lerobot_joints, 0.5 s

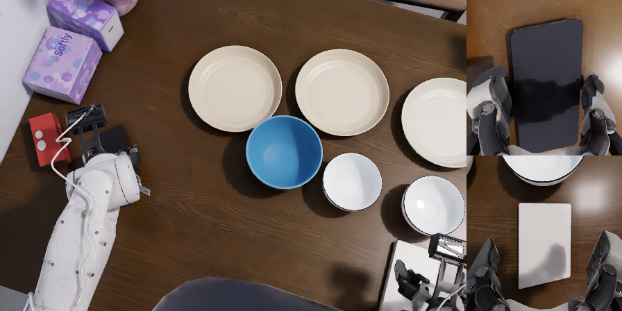R joints -112 -67 95 -131 -71 12 60, 336 -294 87, 63 0 -78, 0 -100 0, 105. L joints 89 -87 -91 -103 88 34 -67, 385 340 13, 39 28 -88, 58 -81 0, 77. Camera 176 20 1027, 27 8 -96, 30 -96 0
{"right_j1.pos": -112.5, "right_j2.pos": -66.8, "right_j3.pos": 94.8, "right_j4.pos": -130.9, "right_j5.pos": -70.5, "right_j6.pos": 12.0, "right_j7.pos": 60.3, "right_grip.pos": 87, "left_j1.pos": 89.4, "left_j2.pos": -87.2, "left_j3.pos": -91.0, "left_j4.pos": -102.9, "left_j5.pos": 88.3, "left_j6.pos": 34.2, "left_j7.pos": -67.5, "left_grip.pos": 64}

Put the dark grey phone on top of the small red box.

{"right_j1.pos": -112.5, "right_j2.pos": -66.8, "right_j3.pos": 94.8, "right_j4.pos": -130.9, "right_j5.pos": -70.5, "right_j6.pos": 12.0, "right_j7.pos": 60.3, "right_grip.pos": 87, "left_j1.pos": 89.3, "left_j2.pos": -87.0, "left_j3.pos": -90.9, "left_j4.pos": -105.0, "left_j5.pos": 89.5, "left_j6.pos": 34.5, "left_j7.pos": -70.2, "left_grip.pos": 58}
